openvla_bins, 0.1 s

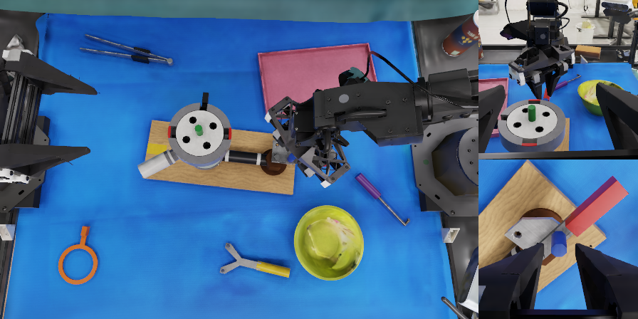R 105 -12 587, -1 21 98, 62 76 -16, 24. L -183 -47 377, 100 3 4, -2 97 -24, 67. Camera 668, 3 -21 -98

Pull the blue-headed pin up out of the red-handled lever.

128 128 129 128 126 128 92 128 128 128 128 128 128 255
